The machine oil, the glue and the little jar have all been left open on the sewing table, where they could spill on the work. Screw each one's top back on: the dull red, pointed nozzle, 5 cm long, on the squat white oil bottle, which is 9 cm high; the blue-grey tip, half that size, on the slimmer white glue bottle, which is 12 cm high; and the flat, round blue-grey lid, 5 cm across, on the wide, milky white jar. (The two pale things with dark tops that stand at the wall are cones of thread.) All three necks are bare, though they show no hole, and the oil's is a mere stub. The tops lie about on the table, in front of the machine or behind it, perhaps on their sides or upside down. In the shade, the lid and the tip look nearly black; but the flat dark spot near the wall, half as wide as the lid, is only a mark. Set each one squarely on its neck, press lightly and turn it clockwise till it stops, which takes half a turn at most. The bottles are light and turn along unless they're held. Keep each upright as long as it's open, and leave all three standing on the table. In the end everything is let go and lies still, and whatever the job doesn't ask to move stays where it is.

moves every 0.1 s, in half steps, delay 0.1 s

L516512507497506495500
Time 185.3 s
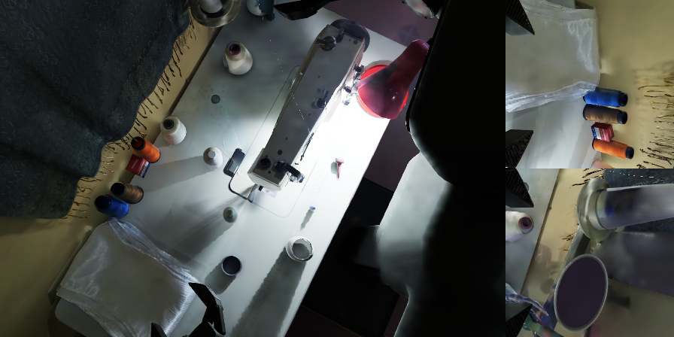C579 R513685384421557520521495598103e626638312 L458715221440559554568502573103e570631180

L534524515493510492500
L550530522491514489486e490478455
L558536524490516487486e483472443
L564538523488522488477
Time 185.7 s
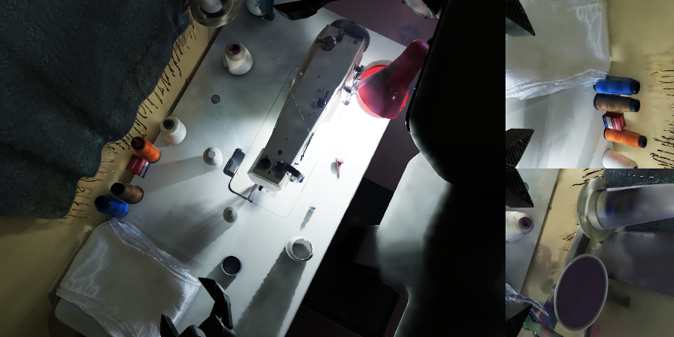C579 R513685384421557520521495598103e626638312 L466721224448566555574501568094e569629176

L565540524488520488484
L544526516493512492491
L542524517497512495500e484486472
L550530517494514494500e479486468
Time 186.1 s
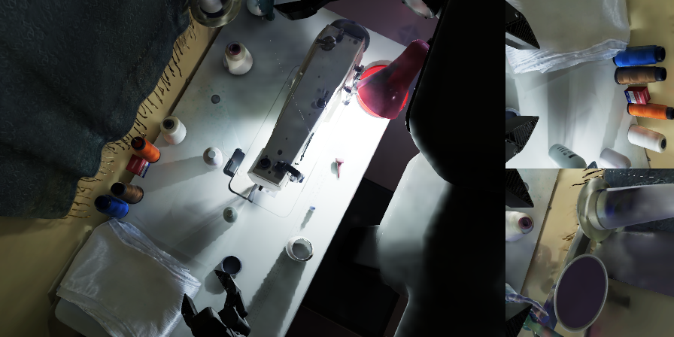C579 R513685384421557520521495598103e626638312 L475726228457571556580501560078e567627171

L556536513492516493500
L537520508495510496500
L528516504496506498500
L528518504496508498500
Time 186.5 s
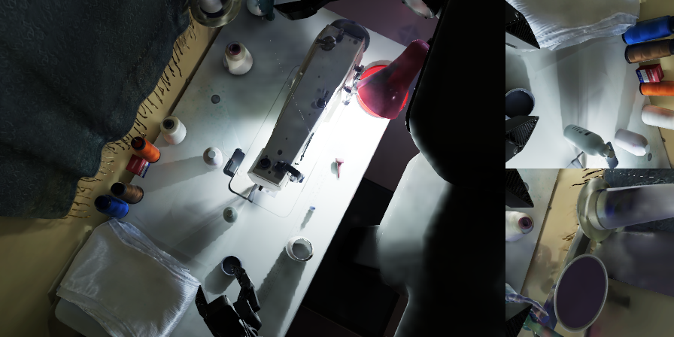C579 R513685384421557520521495598103e626638312 L483731231464574556584500553078e565626167

L530518508498508497500
L524514505499506498500
L519512505
L515510503497504499500e491496489
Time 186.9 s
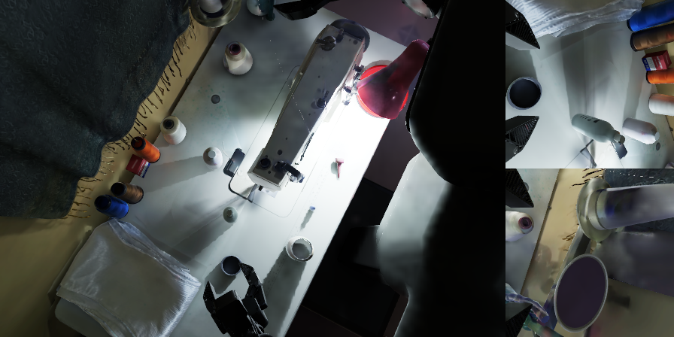C579 R513685384421557520521495598103e626638312 L488734232467575557587500550078e565625167

L515510503e489496490
L515508503499504498500
L516508504499504498500
L513508502
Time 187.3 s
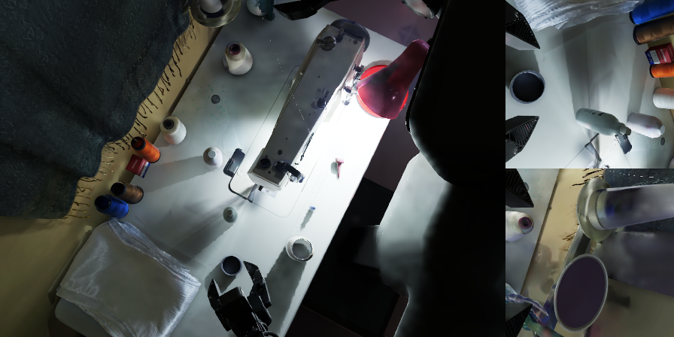C579 R513685384421557520521495598103e626638312 L491736233469576557588500548078e564625166

L507504500
L503502498
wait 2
R502498487502496508500 L498520504
R505494474504490514500 L494536510
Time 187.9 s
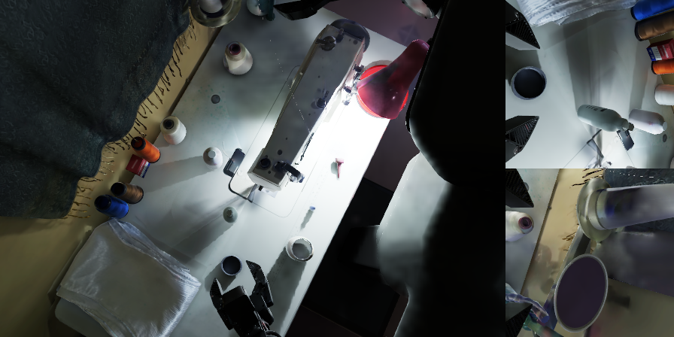C579 R512684383419555520520494598103e627637312 L491737233469576557588500547078e563627167

R519496454502484520500e552464493 L489546520
R525490444503482526500e558458501 L485550525
R534494439499480526500 L487540521
R532490435492478526500 L488528519
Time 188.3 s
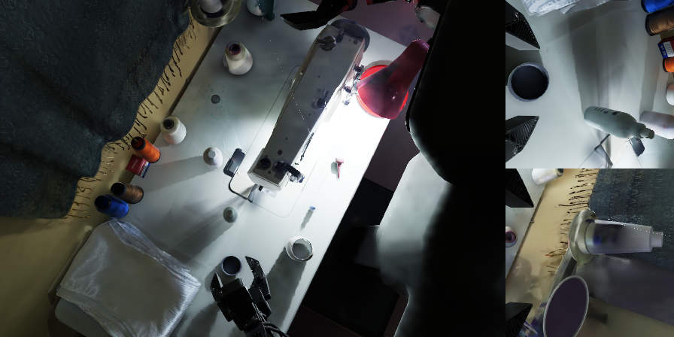C579 R515680372408538509507495600103e635632311 L490747236470577557588500547078e559631171

R529480446486480524500e532472523 L493512511500500500460
R527476452481482523500e534472538 L497504506500500500460
R526476450477478516500 L499500503500500500460
R522472450473478513500 L499500503502500499460e492498493
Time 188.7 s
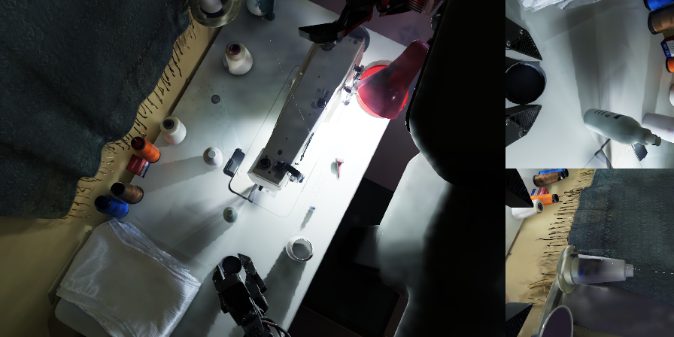C579 R521673360403519488490511599103e640627315 L489748237470576557588500547054e557633172

R516466460471482510477 L499500503502500499460e491498492
R513470467471484505477e520476535 L497500499500502500460
R508466465471482503479e521472541 L500482500
R506468459468480498490 L500464500
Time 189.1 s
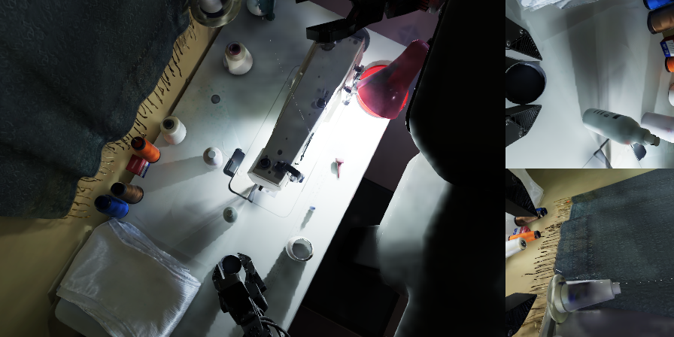C579 R523667354404511475479529593081e643623319 L489747237470577557588500547054e558632171

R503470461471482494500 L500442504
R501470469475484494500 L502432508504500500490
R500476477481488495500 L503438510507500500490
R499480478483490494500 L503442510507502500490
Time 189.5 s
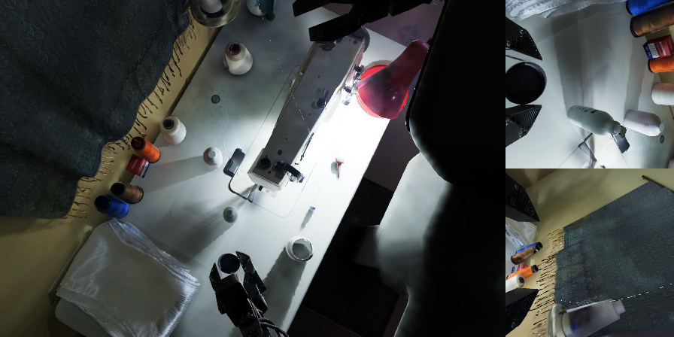C579 R523661347408508463471548583078e646619326 L488735239469575559588499547054e561628167

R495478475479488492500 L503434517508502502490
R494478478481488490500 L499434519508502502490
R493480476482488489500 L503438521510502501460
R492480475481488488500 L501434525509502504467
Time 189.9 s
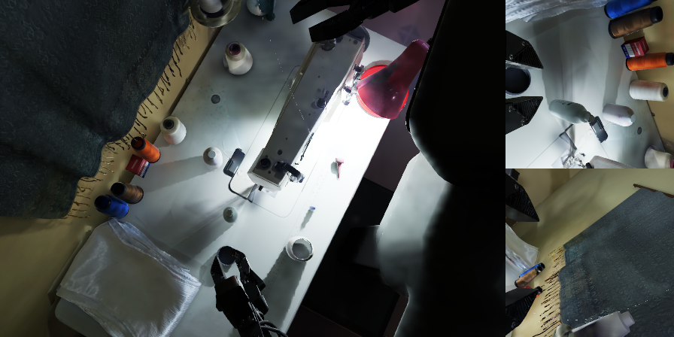C579 R522657342411508454469562572078e646617331 L488723243469571563589498546018e564623164

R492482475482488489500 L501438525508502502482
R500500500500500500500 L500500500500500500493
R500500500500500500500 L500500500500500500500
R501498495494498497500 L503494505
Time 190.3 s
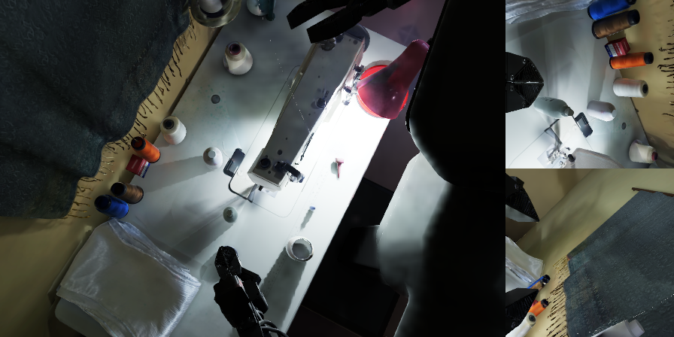C579 R521655340413508451469567567078e646615335 L487718244468570564589499546000e565621163

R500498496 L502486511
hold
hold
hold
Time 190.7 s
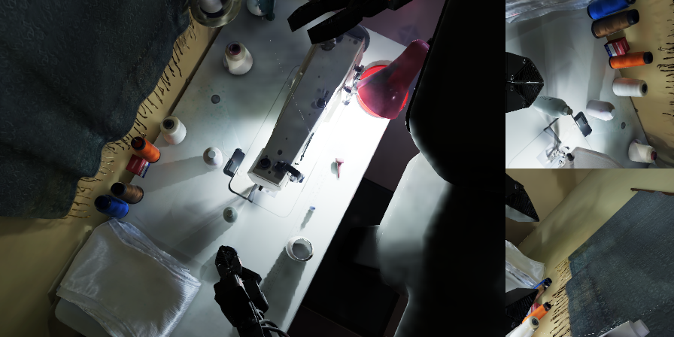C579 R521655339414508450468568566078e646615335 L487716245468569565589498545000e565621163

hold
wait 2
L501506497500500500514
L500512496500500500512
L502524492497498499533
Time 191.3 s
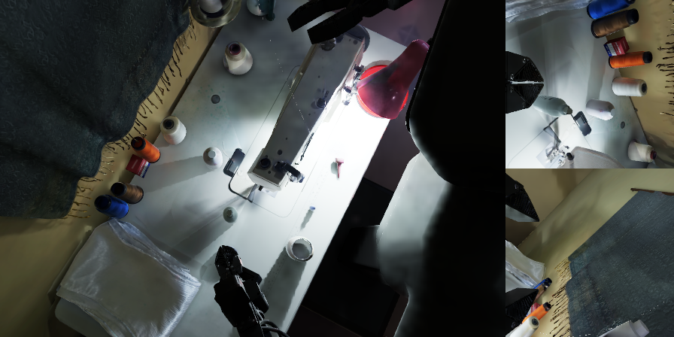C579 R521655339414508450468568566078e646615335 L488718244468569565589498546013e565621163

L499528491497498499526
L499530491498498501540
L499532491498498501528
L502542487499498498538
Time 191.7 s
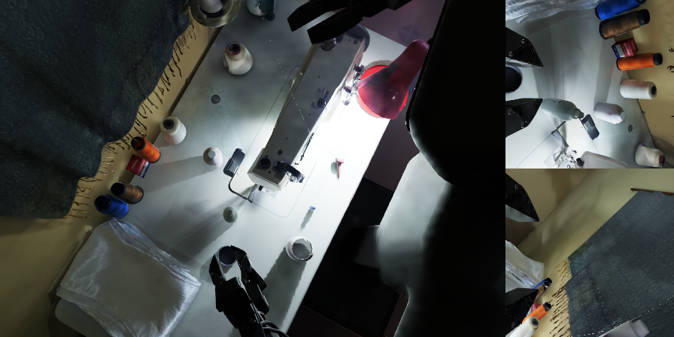C579 R521655339414508450468568566078e646615335 L488724242467570564589499547055e564623164

L499544487499498498527
L498536489498498501517
L499528494500500500507
L500526493
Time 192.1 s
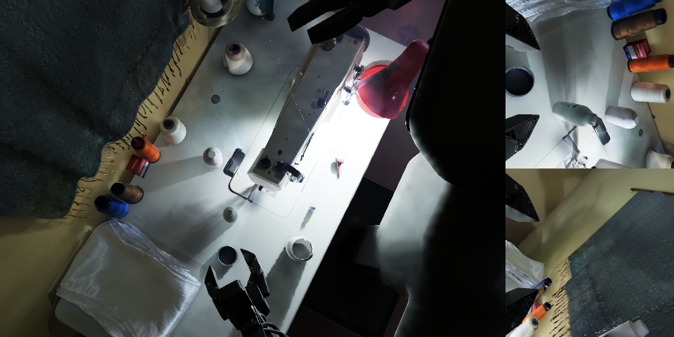C579 R521655339414508450468568566078e646615335 L488730240467570563588499547076e563626165

L499522494
L500518496
L501516497
L501516497
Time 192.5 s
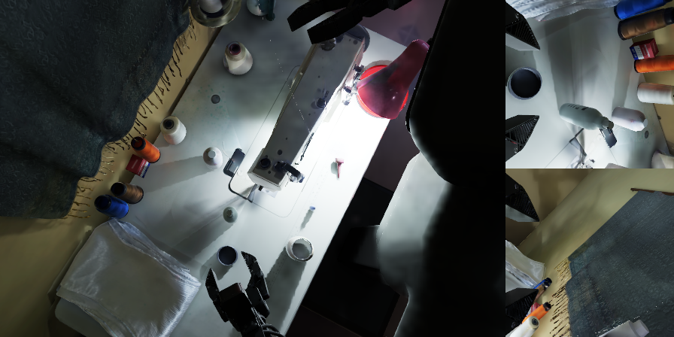C579 R521655339414508450468568566078e646615335 L488735238467570563588499547077e561627167

L501514497
L501514497
L500510500
L499506503
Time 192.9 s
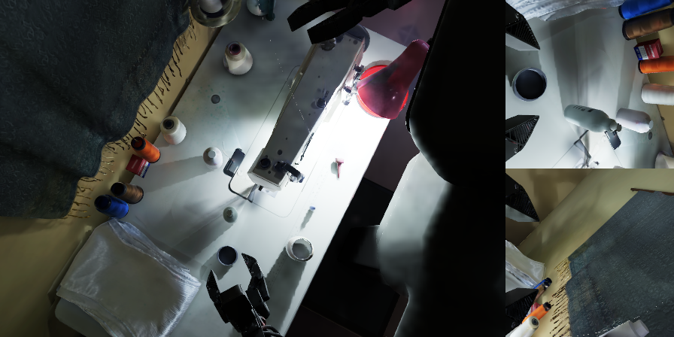C579 R521655339414508450468568566078e646615335 L488737237467571563588499547077e560628167

hold
hold
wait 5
L499510505501506502500
L497518511504514502500
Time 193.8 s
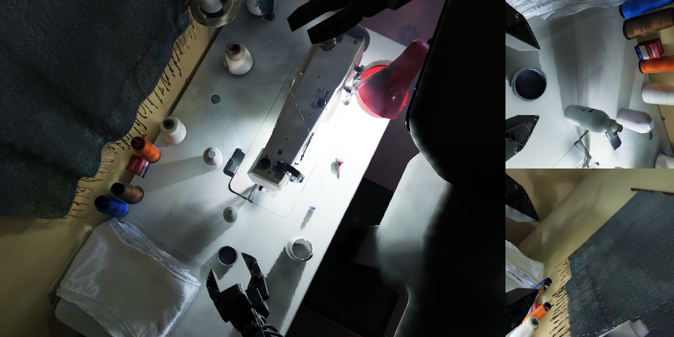C579 R521655339414508450468568566078e646615335 L489737239468570564589499546077e559630168

L493528516504518502500
L487530514501518502500
L487526514501516502500
L488512507501508502500
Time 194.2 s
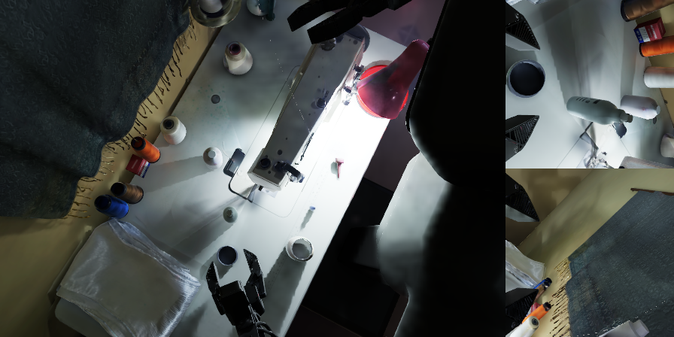C579 R521655339414508450468568566078e646615335 L488743242476568569594499534077e553633170

L491512505
L497512506
L496512509
L496512509
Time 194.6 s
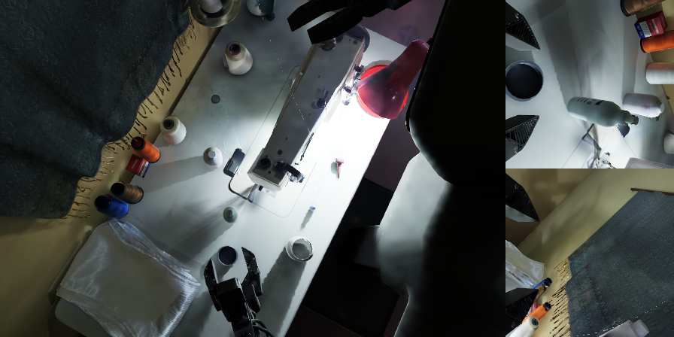C579 R521655339414508450468568566078e646615335 L488745243477568569594498533077e550636172

L496510505501502502500
L496508505
L494510506
L496506505500500500460
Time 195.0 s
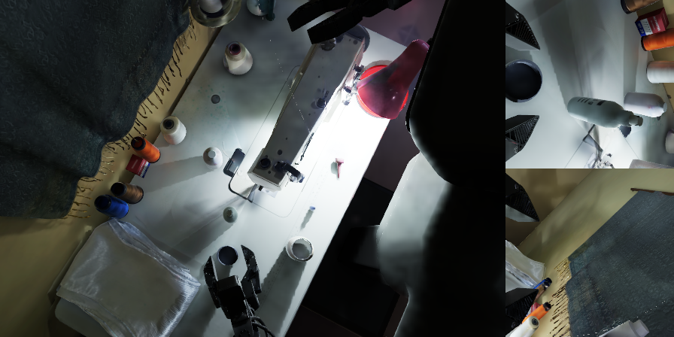C579 R521655339414508450468568566078e646615335 L487747244477568570595499532073e548637173

L498502504500498500460
L498500501500498500460
L500500500500500500460
L499502498500500500460
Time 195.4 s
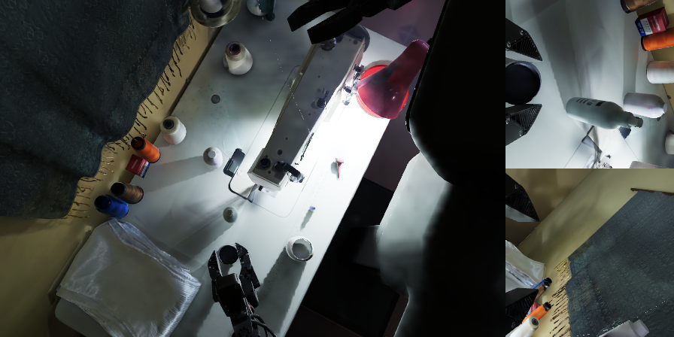C579 R521655339414508450468568566078e646615335 L487747245477568570595499533052e548637174

L499500498500500500460
hold
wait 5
R493500492495498496500 L501490497
R484498484489494493500 L499478498
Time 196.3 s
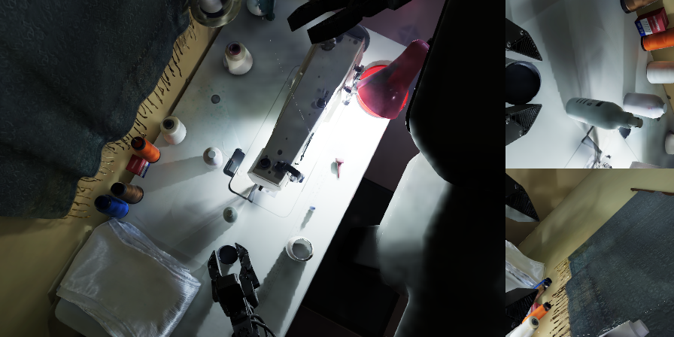C579 R521655339414509450469570565078e645615337 L487747245477568570595499533052e549637173

R475496473483490491500 L498458501
R472496468480488486500 L499448503
R472498468480490486500 L499436510505498501490
R474498471484490488500 L498430517511496503490
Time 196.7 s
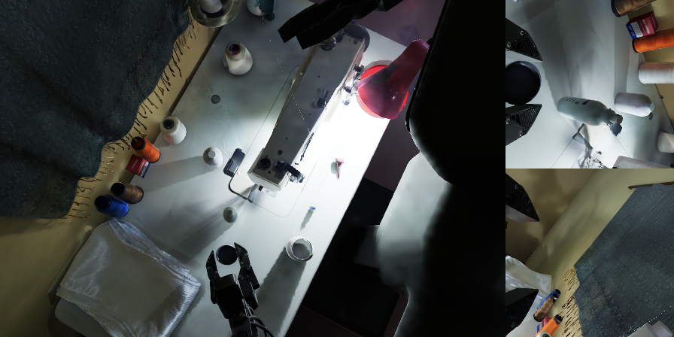C579 R515654333419509442473581551078e641617343 L486736246476566571594498534052e553632169

R479500473485490490500 L498432520513494502490
R478500474485492490500 L499434522514494501490
R476502470484492488500 L496430525515494503490
R476502470485490490500 L496432525515494503490
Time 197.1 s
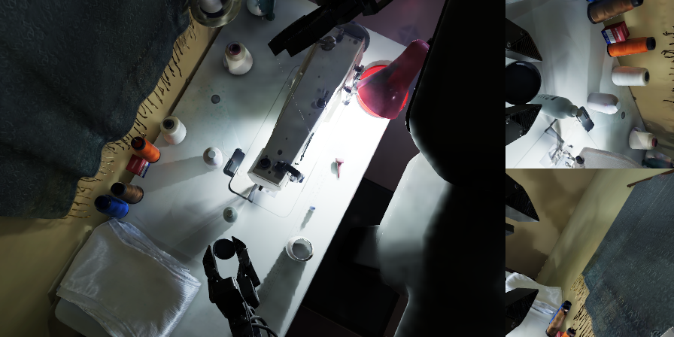C579 R511655327423508436477589540078e635620348 L485722251472559576593496537052e557629166

R476502470485490490500 L495432524518494503490
R475502468484492488500 L495430524519494505490
R477502469484492488500 L495434524519494505490
R476504467482492489500 L495432526523494507490
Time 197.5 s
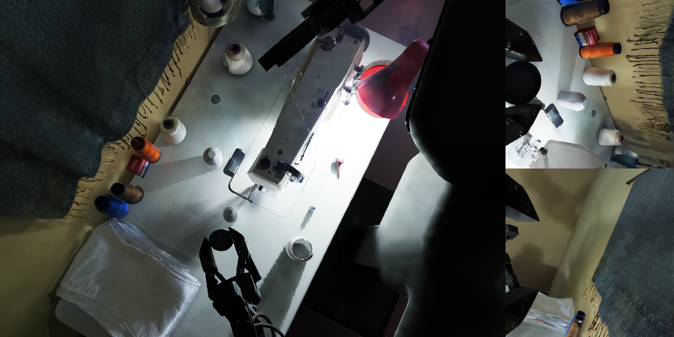C579 R507655322427507432482594529078e629623351 L485711255468549581592494540052e561627166

R472506463482490489500 L493430527526494508490
R475506466485492490500 L494440522522494506490
R471506462482490489500 L493440523526494508490
R467510452478488485500 L492432526532492511490
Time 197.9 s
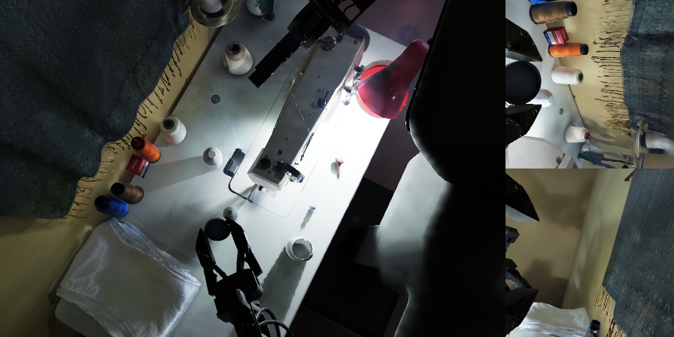C579 R501657314433504426490598514078e620628353 L483695261462528588590491542052e564627168

R475506466486492492500e457530493 L494462517522494506490
R475508466486492492500e455528489 L495464519522496506490
R467514455480488486500 L492446521532496511490e488522519
R461518444478484483500 L492442526538494513490e480530525
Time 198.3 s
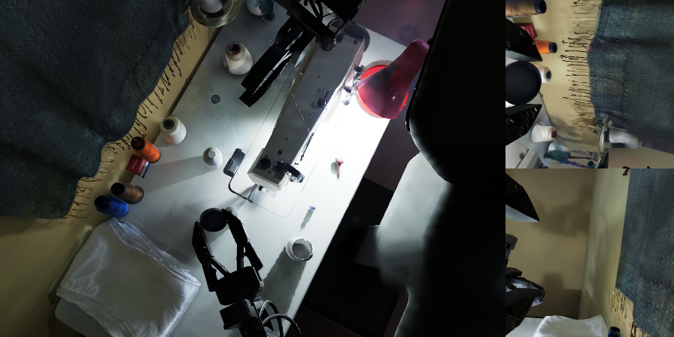C579 R496660305439500421499600501078e608634352 L482685264458508590589488543052e564631173

R458518444478484483500 L492448526535496512490
R457522446478486483500 L490448527535496512490
R456524445480486482500 L487448526537494511490
R459526450482486481500 L488454523534494510490e466536541
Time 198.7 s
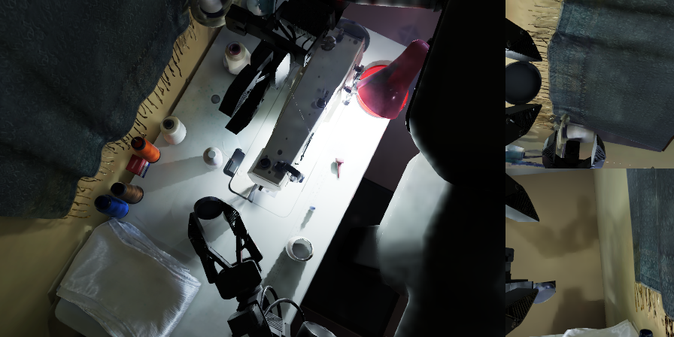C579 R488665295447496415513598487078e592639350 L481674268455481587589485543052e560637180

R464522458485488483500 L489462520528496509490e460530530
R472520468489492485500 L494470517521500508490
R484510481493496492500 L495482512512500505490
R488512484494496494500e474494506 L496486509511498503490
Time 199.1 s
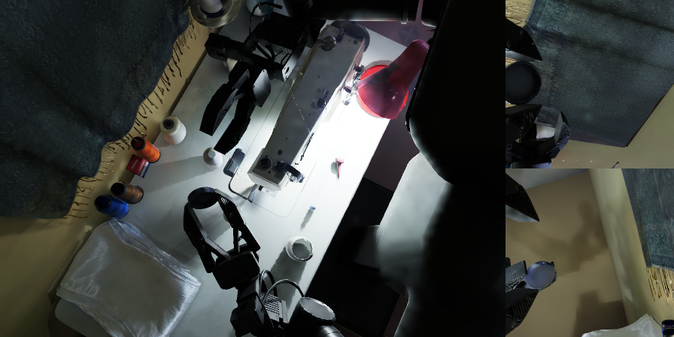C579 R483668290451494413522596482078e582640349 L480670271455469584589483541052e555641185

R488512484493496492500e470492508 L497484506512498505490e473512509
R490516483496496493500 L496484509512498505490e467512507
R489514485497498495500 L497486511509500504490
R491508484497498495500 L498488508509500504490
